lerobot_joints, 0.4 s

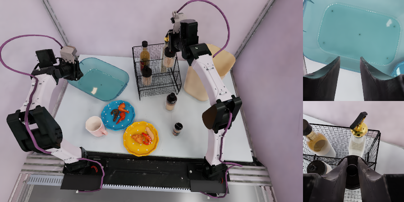R joints 21 120 130 -33 1 -1, 554 -91 324, 87 33 -38, 35 -94 0, 15. L joints 19 93 78 -28 25 21, 431 386 206, 78 -20 -59, -24 -97 1, 31. Camera -114 -8 864, 51 0 -86, 4 -100 2
{"right_j1.pos": 21.0, "right_j2.pos": 120.5, "right_j3.pos": 130.4, "right_j4.pos": -33.0, "right_j5.pos": 0.7, "right_j6.pos": -0.7, "right_grip.pos": 18, "left_j1.pos": 18.7, "left_j2.pos": 92.9, "left_j3.pos": 78.3, "left_j4.pos": -27.9, "left_j5.pos": 25.4, "left_j6.pos": 20.6, "left_grip.pos": 36}

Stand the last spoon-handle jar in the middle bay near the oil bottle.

{"right_j1.pos": 20.8, "right_j2.pos": 119.0, "right_j3.pos": 114.8, "right_j4.pos": -20.2, "right_j5.pos": 0.6, "right_j6.pos": -0.6, "right_grip.pos": 1, "left_j1.pos": 18.7, "left_j2.pos": 92.9, "left_j3.pos": 78.3, "left_j4.pos": -27.9, "left_j5.pos": 25.4, "left_j6.pos": 20.6, "left_grip.pos": 34}
